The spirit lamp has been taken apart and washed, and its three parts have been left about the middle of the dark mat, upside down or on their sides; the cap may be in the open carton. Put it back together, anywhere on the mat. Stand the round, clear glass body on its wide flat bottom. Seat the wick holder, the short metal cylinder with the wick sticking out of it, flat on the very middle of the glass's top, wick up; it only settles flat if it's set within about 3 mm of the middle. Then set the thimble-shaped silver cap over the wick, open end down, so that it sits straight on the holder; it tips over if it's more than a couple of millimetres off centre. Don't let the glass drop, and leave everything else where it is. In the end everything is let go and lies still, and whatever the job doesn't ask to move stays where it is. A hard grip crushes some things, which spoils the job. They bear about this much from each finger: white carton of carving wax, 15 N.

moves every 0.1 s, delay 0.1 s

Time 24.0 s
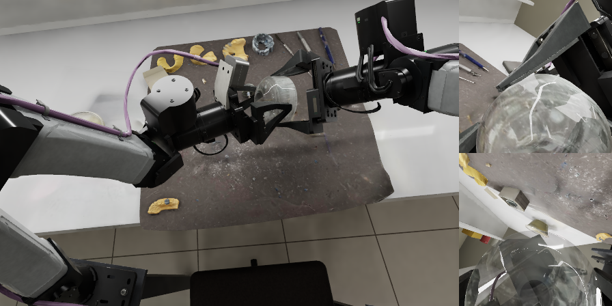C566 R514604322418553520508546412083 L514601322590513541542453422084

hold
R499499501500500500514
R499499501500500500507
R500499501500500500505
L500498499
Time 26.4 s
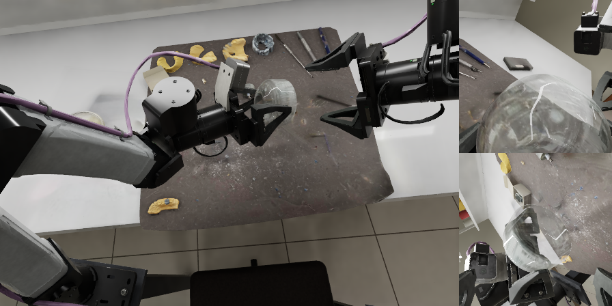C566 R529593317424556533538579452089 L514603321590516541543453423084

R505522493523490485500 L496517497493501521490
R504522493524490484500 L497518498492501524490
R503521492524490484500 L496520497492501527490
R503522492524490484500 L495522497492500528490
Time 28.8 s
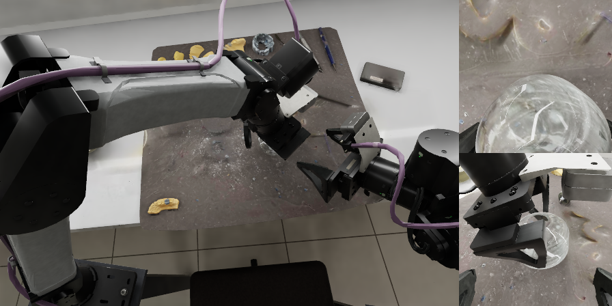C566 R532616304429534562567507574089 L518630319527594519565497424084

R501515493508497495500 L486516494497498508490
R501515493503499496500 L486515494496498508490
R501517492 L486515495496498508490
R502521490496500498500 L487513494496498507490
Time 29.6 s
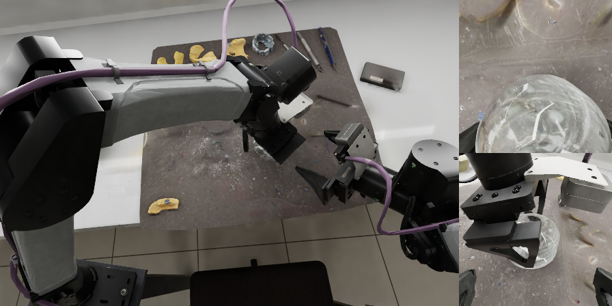C566 R532620304429531563565497576089 L515634318521596518566500425084

R502517489494500498500 L497502498
R502517489494500498500 L498502498
R502518489494500498500 L499501498
R502518489494500498500 L499501498
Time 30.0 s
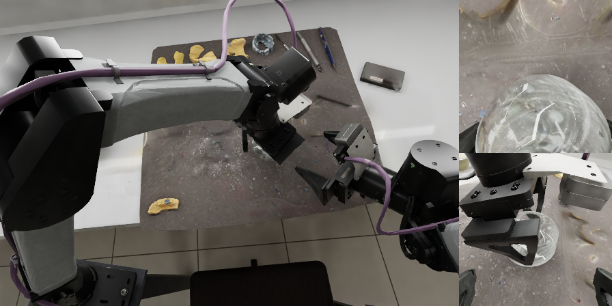C566 R532620304429531563565497576089 L514634318520596518566500425084

R502516491495500498500
R501510494497500499500
R500504497
hold
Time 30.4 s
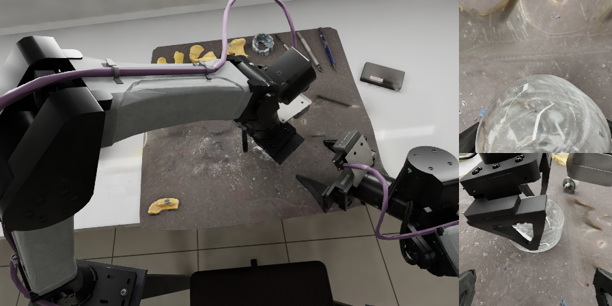C566 R532624302429535561565500576089 L514634317520596518566500425084

hold
hold
hold
hold
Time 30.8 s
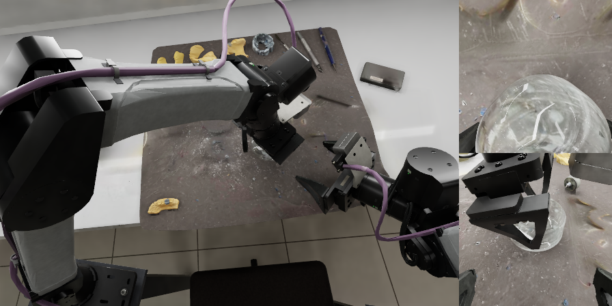C566 R532624301429535561565499576089 L514634317520596518566500425084

hold
L501501499499500500514
L500501500499500500507
L500501500500500500505
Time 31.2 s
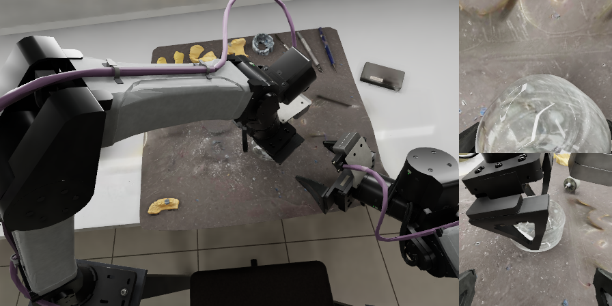C566 R532624301429535561565499576089 L513635317518597516566500425089

L503497502
L504495503502500497500
L504496503501500497500
L502489502
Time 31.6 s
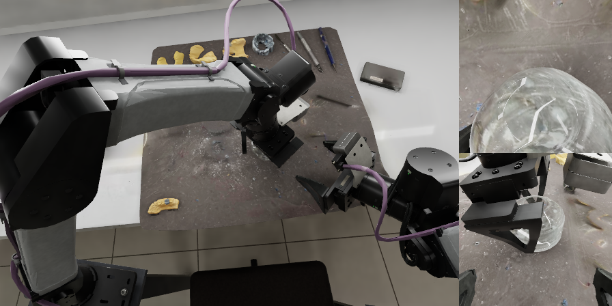C566 R532624301429535561565499576089 L513635317518597516566500425089

L499482500500500499500
L498471500
L497460501501499499500
L499455505505494497500
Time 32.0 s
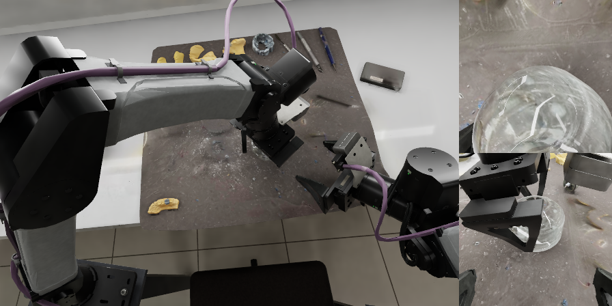C566 R532624301429535561565499576089 L513634316517597515566500425089

L499456508508488496500
L497465512510483495492
L495472515512479495492
L492477520513477495484
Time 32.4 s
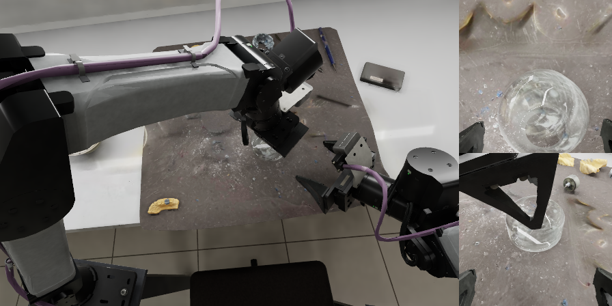C566 R532624301429535561565499576089 L514623319518595524575502434082

L490480524514475494484
L489483528514474494484
L488485530515474494486
L487486532516473494491
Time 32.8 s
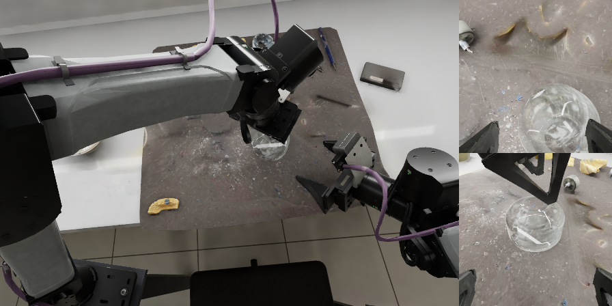C566 R532624301429535561565499576089 L512621324515592537588505453058

L486488534516473494500
L485489535516473494500
L485492536516473495500
L483499537515472495500
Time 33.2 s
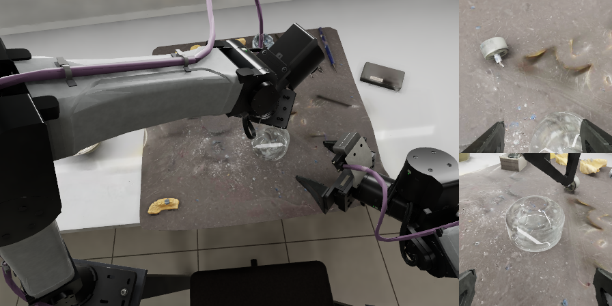C566 R532624301429535561565499576089 L510619331511586549596504472055

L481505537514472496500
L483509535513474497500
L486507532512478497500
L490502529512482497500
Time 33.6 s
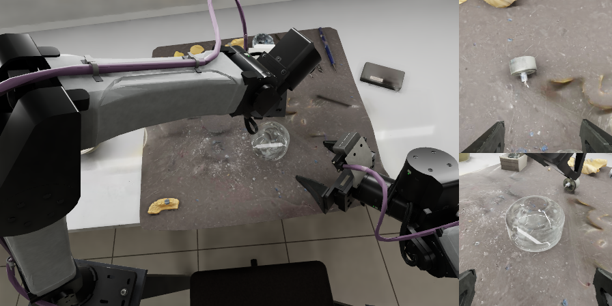C566 R532624301429535561565499576089 L507622338501581559600503495055

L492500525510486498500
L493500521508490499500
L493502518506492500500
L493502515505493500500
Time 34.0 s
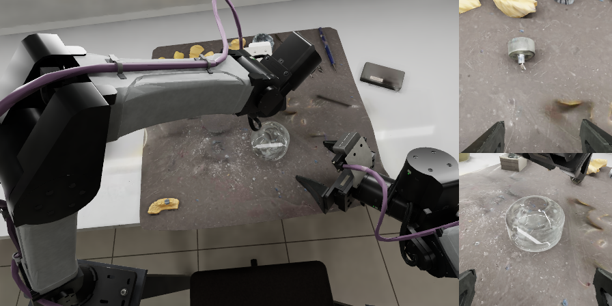C566 R532624301429535561565499576089 L506624343496578563600500506055

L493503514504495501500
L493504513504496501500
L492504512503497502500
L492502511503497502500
